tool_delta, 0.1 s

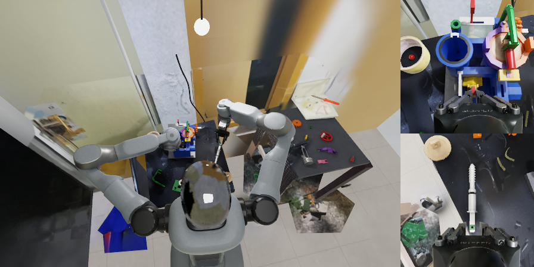R 104 1200 687, -8 97 -22, -96 -1 28, 27. L -158 1133 632, 2 93 36, 100 -3 2, 8. Camera 1247, -2 84 54, 100 2 0

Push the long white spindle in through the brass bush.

R500499516500501500499 L500500500500500500492
